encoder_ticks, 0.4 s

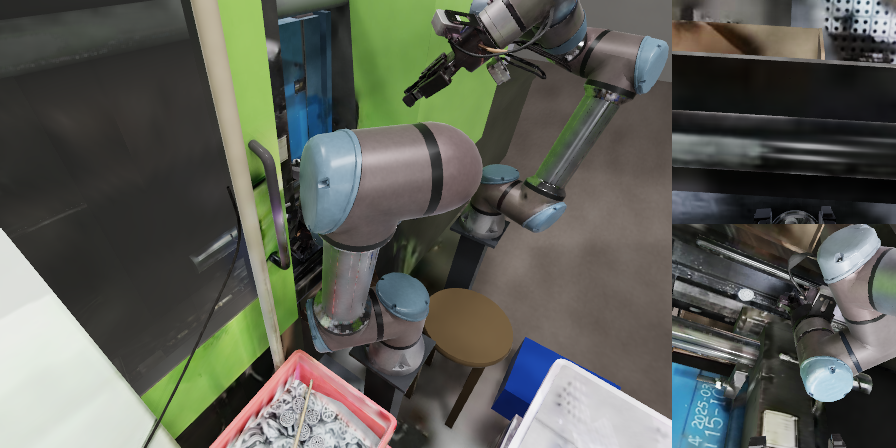R joints 160 -111 93 -106 -121 38, 146 103 519, 65 28 -71, -40 92 0, 38. L joints 51 -102 148 -146 -82 -40, 362 232 24, 22 -1 -97, -4 100 -2, 29. Camera -177 767 780, 47 -60 -64, -79 -62 0
3873,788,3104,843,677,2480,38,2630,892,3734,382,1112,1593,29

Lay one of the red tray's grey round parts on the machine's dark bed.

3873,788,3104,843,677,2480,38,2625,813,3703,485,1107,1581,39
